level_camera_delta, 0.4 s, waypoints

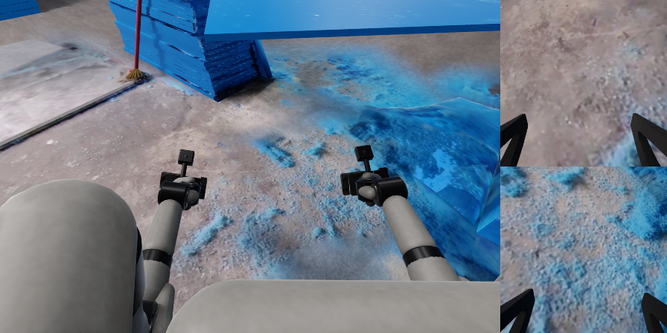R 354 618 521, 14 68 72, 98 -21 1, 89. L -213 632 517, -13 69 72, 98 20 -1, 89. Base. Camera 141, 0 73 68, 100 0 0

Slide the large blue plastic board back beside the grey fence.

R503489500508491484496 L509491497507507517496
